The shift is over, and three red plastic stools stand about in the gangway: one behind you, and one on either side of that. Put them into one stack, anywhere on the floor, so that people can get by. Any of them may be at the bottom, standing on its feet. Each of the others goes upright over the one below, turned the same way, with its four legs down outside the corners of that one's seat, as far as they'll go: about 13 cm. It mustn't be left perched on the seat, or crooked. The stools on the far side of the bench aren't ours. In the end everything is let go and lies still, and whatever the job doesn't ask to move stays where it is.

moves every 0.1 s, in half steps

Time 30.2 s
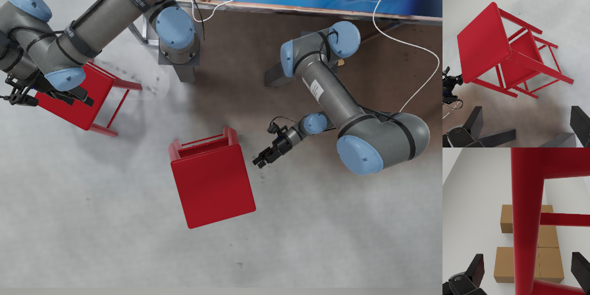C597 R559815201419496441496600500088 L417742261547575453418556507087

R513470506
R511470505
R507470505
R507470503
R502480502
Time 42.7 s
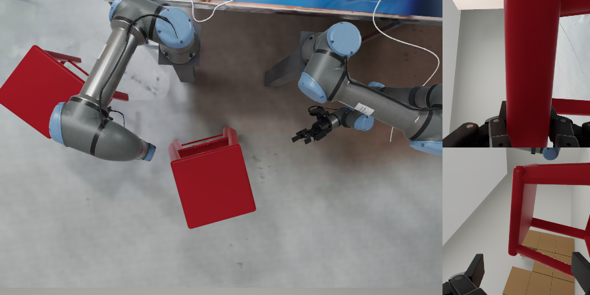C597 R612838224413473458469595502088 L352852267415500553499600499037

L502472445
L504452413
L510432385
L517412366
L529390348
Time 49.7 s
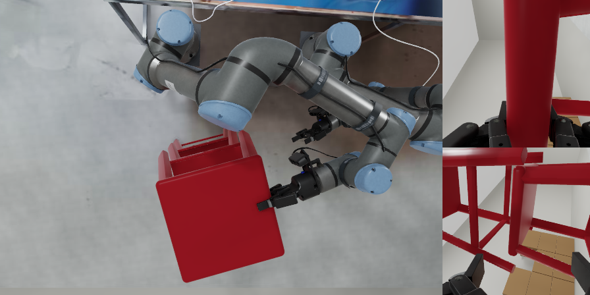C597 R612838224413473458469595502088 L541709190406496465496600500037

L502530500
L502530500
L500532500
L500530500
L500530500
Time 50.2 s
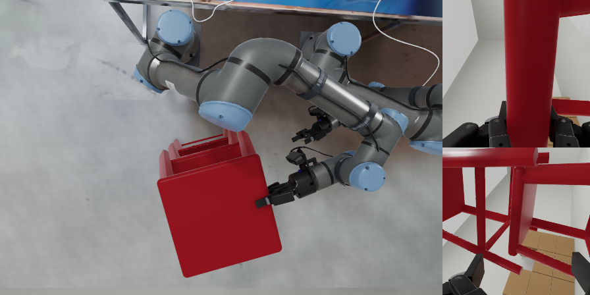C597 R612838224413473458469595502088 L541716190406496465496600500037

L502530500
L500530500
L500530500
L500530500
L502532500
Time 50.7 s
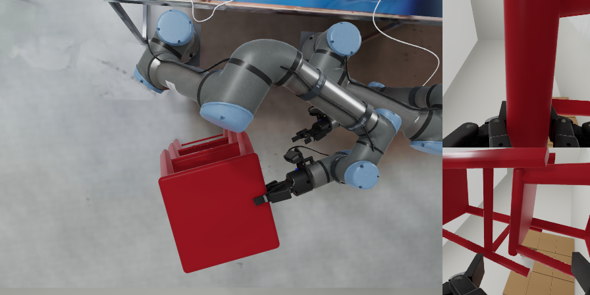C597 R612838224413473458469595502088 L541722190406496465496600500037

L502532500
L500530500
L500530500
L500528500
L500526500
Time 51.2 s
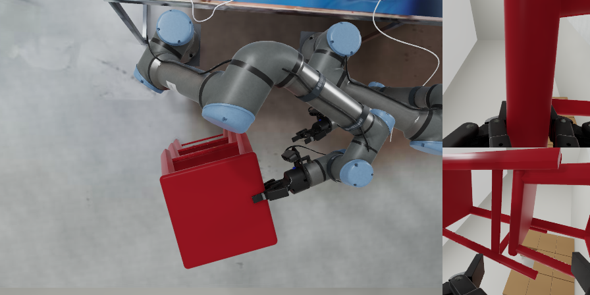C597 R612838224413473458469595502088 L541729190406496465496600500037

L500520500
L500516500
L500512500
L500510500
L502506500
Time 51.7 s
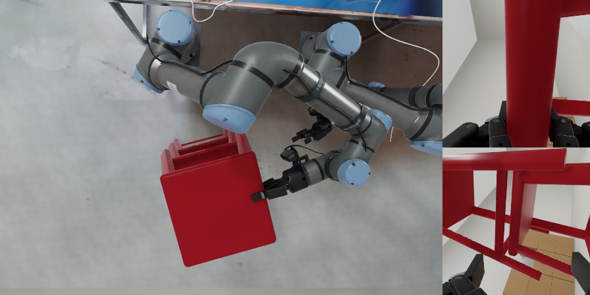C597 R612838224413473458469595502088 L541732190406496465496600500037

L502506500
L502504500500498502540
L502502500500498500540
L502502500500498500540
L502502502498500500540
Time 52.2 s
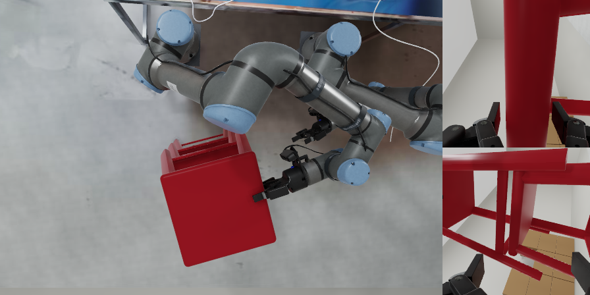C597 R612838224413473458469595502088 L541732189406496465495600500061

L502500502498500500532
L502500502500500500520
L512502502500500500508
L519500507
L526498510
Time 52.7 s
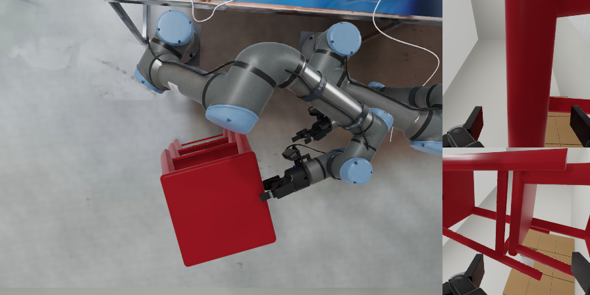C597 R612838224413473458469595502088 L544732190406495465495600499087

L528500510
L530500510
L528502512
L528502512
L528502510
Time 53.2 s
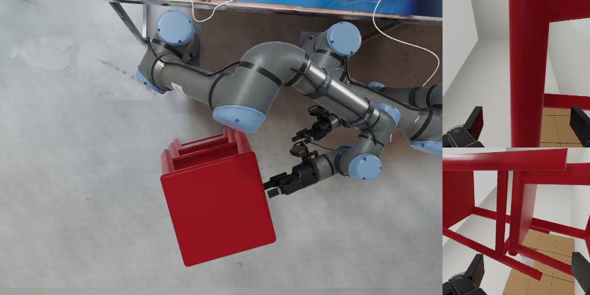C597 R612838224413473458469595502088 L550732193406495465495600499087

L530500510
L530500512
L530500512
L528502510
L528502510
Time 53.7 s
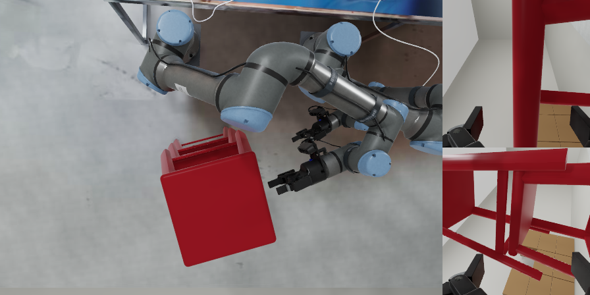C597 R612838224413473458469595502088 L557732195406495465495600499087

L528502512
L530500512
L528500510
L519502505
L515502506
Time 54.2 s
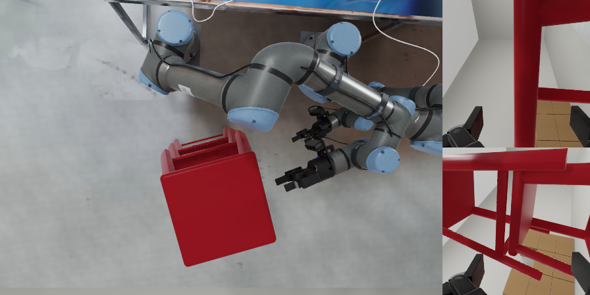C597 R612838224413473458469595502088 L562732197406495465495600499087

L517502508
L520500509
L517490508
L515480506
L513474504
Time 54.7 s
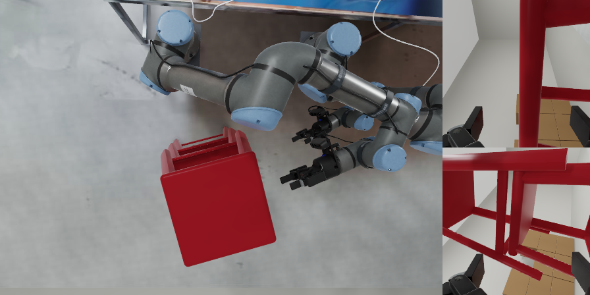C597 R612838224413473458469595502088 L566730199406495465495600499087

L513474504
L508472503
L507472503
L502482502
L502492502
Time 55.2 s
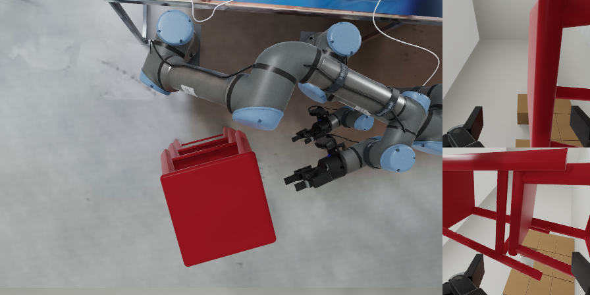C597 R612838224413473458469595502088 L567724199406495465495600499087

hold
hold
hold
hold
hold
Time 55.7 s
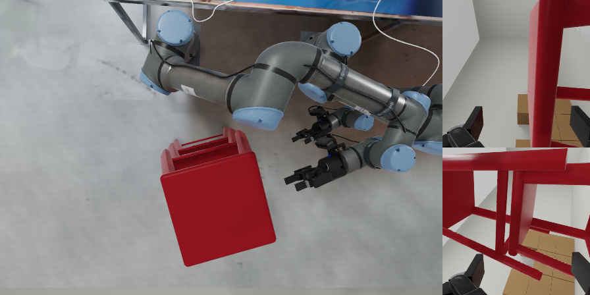C597 R612838224413473458469595502088 L567724199406495465495600499087

hold
hold
hold
hold
hold
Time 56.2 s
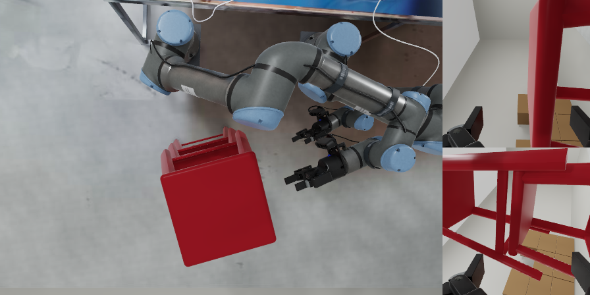C597 R612838224413473458469595502088 L568724199406495465495600499087

hold
hold
hold
hold
hold
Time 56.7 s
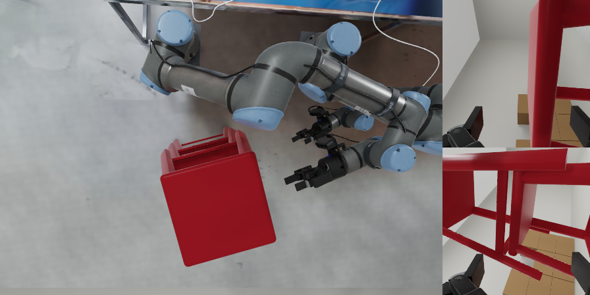C597 R612838224413473458469595502088 L568724199406495465495600499087

done
